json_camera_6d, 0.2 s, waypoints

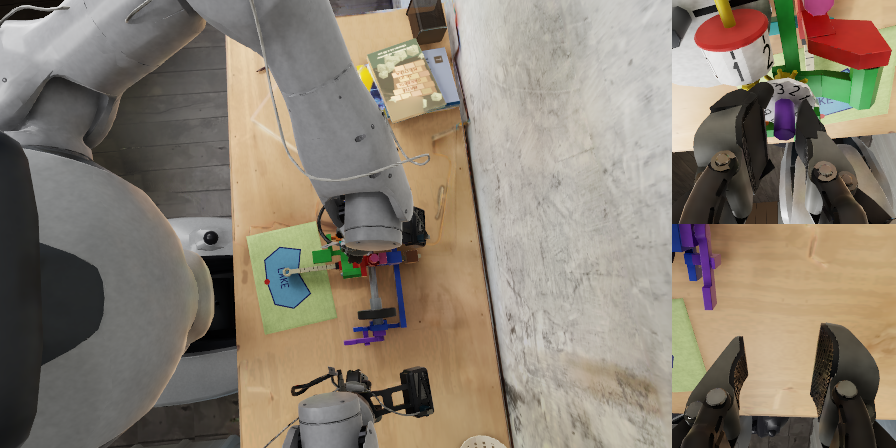R 51 304 730, 23 16 96, 15 97 -20, 42. L 30 39 788, -8 23 97, 0 97 -23, 12. Camera 949, 0 -19 -98
{"right": {"position": [0.051, 0.304, 0.730], "rotation": [0.961, -0.191, -0.200, 0.151, 0.969, -0.196], "gripper": 0.042}, "left": {"position": [0.030, 0.039, 0.788], "rotation": [0.997, 0.022, 0.076, -0.004, 0.974, -0.226], "gripper": 0.012}}

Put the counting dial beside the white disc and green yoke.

{"right": {"position": [0.051, 0.304, 0.729], "rotation": [0.962, -0.188, -0.200, 0.149, 0.969, -0.197], "gripper": 0.042}, "left": {"position": [0.030, 0.039, 0.788], "rotation": [0.997, 0.023, 0.077, -0.005, 0.974, -0.228], "gripper": 0.026}}
